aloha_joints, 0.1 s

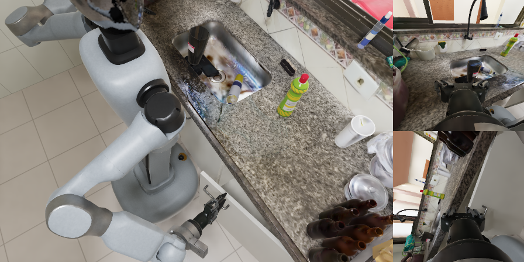R joints -148 76 73 101 85 -29 -54, 87 -452 14, 91 20 -36, -27 -38 -88, 35. L joints 143 -54 -112 -121 -53 35 52, 292 468 196, 74 -31 -60, -35 -93 4, 102. Camera -114 -562 999, 24 38 -89, 85 -53 0
[2.495, -0.934, -1.961, -2.108, -0.923, 0.615, 0.908, 1.00, -2.583, 1.324, 1.270, 1.770, 1.492, -0.503, -0.939, 0.34]

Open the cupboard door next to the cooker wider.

[2.495, -0.934, -1.961, -2.108, -0.923, 0.615, 0.908, 1.00, -2.651, 1.379, 1.184, 1.829, 1.601, -0.534, -0.715, 0.34]
